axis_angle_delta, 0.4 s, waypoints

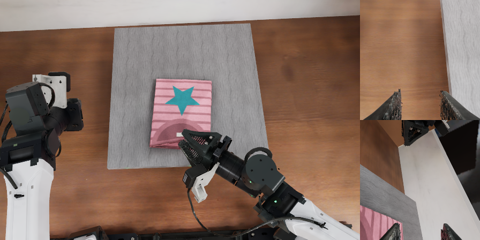R 228 11 260, 59 81 -5, 36 -20 91, 34. L 343 292 234, 69 -2 -72, -2 -100 0, 33. Camera 24 24 911, 36 0 -93, -4 -100 -1

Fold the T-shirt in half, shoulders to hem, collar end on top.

right position: -0.7 -5.6 0.7; rotation: -0.06 0.45 0.89 2.4; gripper: 3.4
left position: 0.0 0.0 0.0; gripper: 3.4
